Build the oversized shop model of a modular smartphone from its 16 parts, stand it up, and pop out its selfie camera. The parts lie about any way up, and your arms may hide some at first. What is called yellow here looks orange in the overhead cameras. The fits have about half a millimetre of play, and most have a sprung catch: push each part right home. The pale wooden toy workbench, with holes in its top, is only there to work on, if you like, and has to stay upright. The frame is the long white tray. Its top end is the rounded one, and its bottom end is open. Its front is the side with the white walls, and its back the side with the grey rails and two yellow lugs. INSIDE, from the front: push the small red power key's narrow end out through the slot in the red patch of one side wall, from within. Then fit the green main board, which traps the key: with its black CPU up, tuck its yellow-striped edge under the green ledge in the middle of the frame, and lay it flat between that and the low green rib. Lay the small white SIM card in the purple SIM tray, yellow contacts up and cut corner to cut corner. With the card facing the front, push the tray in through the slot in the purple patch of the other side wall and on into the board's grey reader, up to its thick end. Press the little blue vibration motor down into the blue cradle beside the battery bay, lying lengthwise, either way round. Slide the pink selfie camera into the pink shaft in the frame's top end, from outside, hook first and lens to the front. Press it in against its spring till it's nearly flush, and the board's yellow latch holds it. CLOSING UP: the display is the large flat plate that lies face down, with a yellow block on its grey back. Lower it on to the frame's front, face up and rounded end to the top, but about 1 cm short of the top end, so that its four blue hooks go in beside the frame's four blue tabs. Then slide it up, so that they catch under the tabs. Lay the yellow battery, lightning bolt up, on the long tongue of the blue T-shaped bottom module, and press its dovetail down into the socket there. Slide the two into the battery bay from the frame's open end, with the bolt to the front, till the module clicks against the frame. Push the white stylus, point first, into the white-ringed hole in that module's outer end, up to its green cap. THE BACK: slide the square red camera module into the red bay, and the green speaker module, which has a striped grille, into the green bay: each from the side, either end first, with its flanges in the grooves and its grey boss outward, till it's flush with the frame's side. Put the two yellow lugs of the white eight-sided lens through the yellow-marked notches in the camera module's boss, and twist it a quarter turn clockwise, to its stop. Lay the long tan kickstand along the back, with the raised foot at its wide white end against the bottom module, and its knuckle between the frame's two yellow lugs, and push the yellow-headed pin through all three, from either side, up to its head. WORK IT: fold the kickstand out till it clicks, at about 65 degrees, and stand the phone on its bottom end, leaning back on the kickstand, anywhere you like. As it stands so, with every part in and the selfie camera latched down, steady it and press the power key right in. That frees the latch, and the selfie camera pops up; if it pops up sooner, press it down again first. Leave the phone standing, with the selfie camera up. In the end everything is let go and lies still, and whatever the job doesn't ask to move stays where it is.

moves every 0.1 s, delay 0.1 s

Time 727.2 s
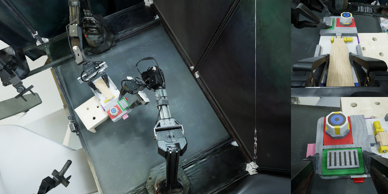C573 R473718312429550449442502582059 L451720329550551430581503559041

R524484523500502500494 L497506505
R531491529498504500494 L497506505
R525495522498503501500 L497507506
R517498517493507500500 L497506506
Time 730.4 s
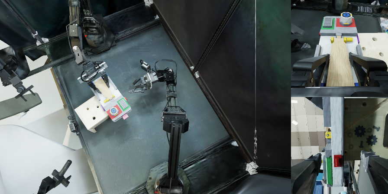C573 R479726329406504465503600503054 L451720329550551430581503559041

R490499498497501501500 L497506506
R491497498 L497507505
R491496498 L497508506
R492495498 L497507506
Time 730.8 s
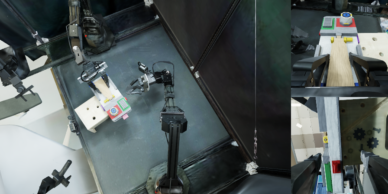C573 R476728329406502466503600498054 L451720329550551430581503559041

R494494498 L497507506
R496492499 L497507506
R498492500 L497507506
R499491501502501502500 L497507506
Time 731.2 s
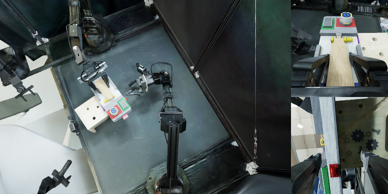C573 R474729328406502466504600496054 L451720329550551430581502559041

R500490501503501502500 L497506505
R500491501503501501500 L498507505
R499491500503500501500 L497507505
R500491501 L497507505
R499490501503500502500 L498507506
R500491501503501501500 L498506505
R499491501503500501500 L498507505
R499491501503500501500 L498506505
R500491501503501501500 L498507505
R500492501503501501500 L498507505
R500491501503501501500 L499506505
R500491501503501501500 L498507505
R499491501503500501500 L498506505
R499491500 L498507506
R498489500503500502500 L498507505
R496488499504500502500 L497507505
R494485498505500503500 L497506505
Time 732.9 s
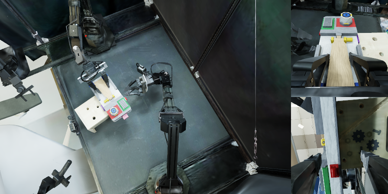C573 R474728328406501466503600496054 L451720329550551430581502559041

R492481497506500504500 L497506505
R490483496505500503500 L498506505
R489485496505500503500 L497506505
R489488496504500502500 L498507506
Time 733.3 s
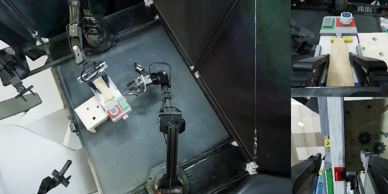C573 R471726326406500465501600499054 L451720329550551430581502559041

R488489496504500501500 L497507505
R492489497503501501500 L498506505
R493489499503501502500 L498506505
R493490498503501502500 L498507505
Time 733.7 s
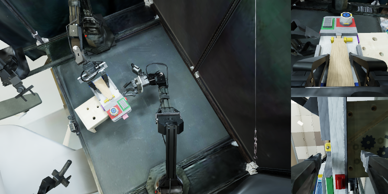C573 R468726325407500464501600499054 L451720329550551430581502559041

R492490498503501501500 L498507505
R491490497503501501500 L497507505
R492489498503501502500 L498506505
R494490498503500502500 L497507505
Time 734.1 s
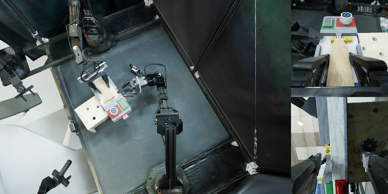C573 R465726324406500465501600499054 L451720329550551430581502559041

R497490500503501501500 L498507505
R499490501503501501500 L498507505
R500490501503501501500 L498506505
R500490500503501501500 L497506505
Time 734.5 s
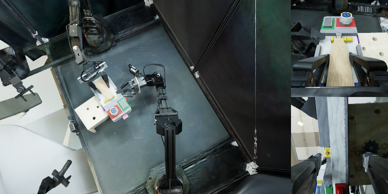C573 R464726324406500465501600499054 L451720329550551430581502559041

R500491500503501501500 L497506505
R500490500503501502500 L498506505
R500490501503501502500 L498506505
R500491501503501502500 L498506505
R500491501503501501500 L497506505
R500491500503500501500 L498507505
R500491500503500501500 L498507505
R500491501503501501500 L498506505
R500491501503501501500 L497507505
R500491500503500501500 L498507505
R500491501504500501500 L498507506
R500491500503500501500 L498506505
R500491501503501501500 L498507505
R500491501503501501460 L498507505
R500491501503501501460 L498506505
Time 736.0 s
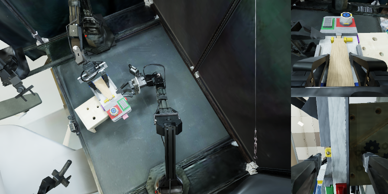C573 R464725324406500465500600499047 L451720329550551430581502559041

R500491501503501501461 L498507505
R500491501503501501479 L498507505
R500492501503501501479 L498506505
R500492500503500501479 L498506505
